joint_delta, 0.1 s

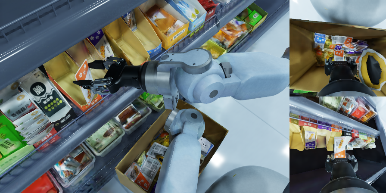R joints -21 77 -29 101 -125 27 -40, 598 156 711, 83 47 -29, -47 88 8, 57. L joints 27 -73 45 -77 63 -13 71, 372 15 288, 10 1 -100, -24 97 -1, 72. Camera 228 291 1179, 38 -37 -85, -69 -72 0

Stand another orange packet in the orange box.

R500500500500500500500495 L492498522509486526489500
